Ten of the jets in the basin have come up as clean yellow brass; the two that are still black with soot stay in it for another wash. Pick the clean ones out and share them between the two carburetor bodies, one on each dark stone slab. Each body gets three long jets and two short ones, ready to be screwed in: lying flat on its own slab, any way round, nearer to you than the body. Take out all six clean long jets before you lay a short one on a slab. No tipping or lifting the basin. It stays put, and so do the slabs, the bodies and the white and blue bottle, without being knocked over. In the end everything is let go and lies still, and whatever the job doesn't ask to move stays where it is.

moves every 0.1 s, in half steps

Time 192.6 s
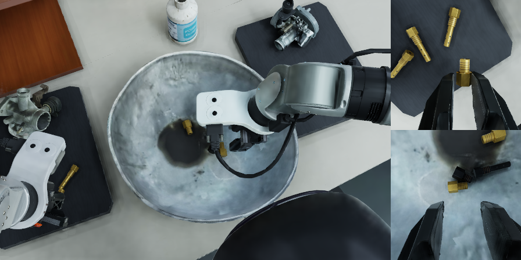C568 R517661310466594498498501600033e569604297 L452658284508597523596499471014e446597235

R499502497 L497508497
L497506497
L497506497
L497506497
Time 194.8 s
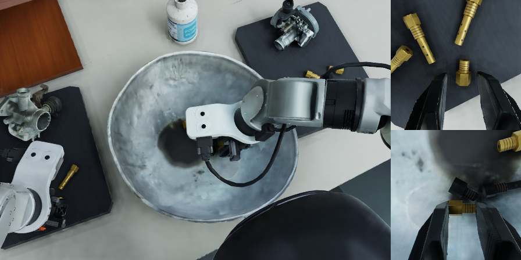C568 R513671310466594496492502600024e565610298 L449668284504598521598500478027e446602237

R504504502501502498477 L504500500
R504504502
R504504500
R512478503 L502480501507500499500
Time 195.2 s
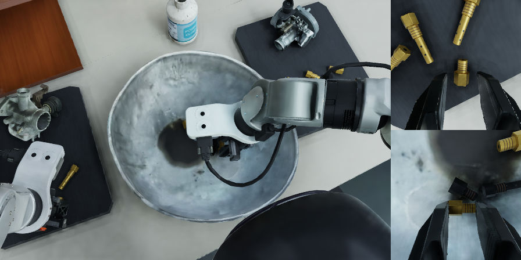C568 R514671310466594496492501600024e565609298 L449667284505598521598500479027e446601236

R519454506499502502490 L502462501514498497500
R529416513498502506490 L513436516527500498500
R529392515497500512490 L525420533538502499500
R534390517499502513490 L540416550543504497500
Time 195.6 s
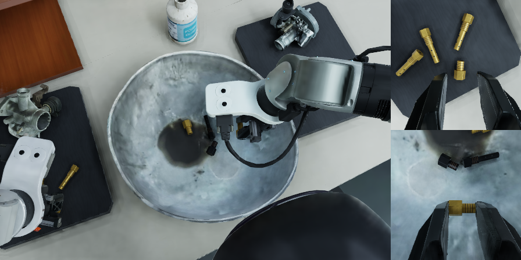C568 R521658314465594499496500600024e571602296 L450657286505593537598503480027e446598230

R537402516500502511490 L547418562543504497500
R518438508499500506490 L542440555534502497500
R503468503 L529460539523502497500
R494486499 L519476526514502497500
